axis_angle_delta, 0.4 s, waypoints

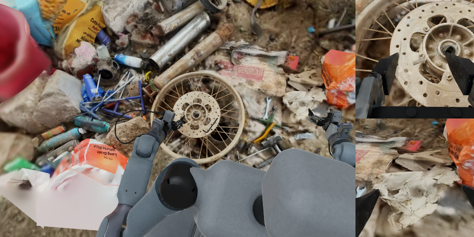R 535 -331 200, 79 20 -58, 26 -96 2, 101. L 315 315 185, 74 -24 -63, -19 -97 14, 60. Camera -14 217 1431, 24 7 -97, 29 -96 0

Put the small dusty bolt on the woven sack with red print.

left position: -1.1 1.1 0.0; rotation: 0.20 -0.67 0.71 0.7; gripper: 6.0
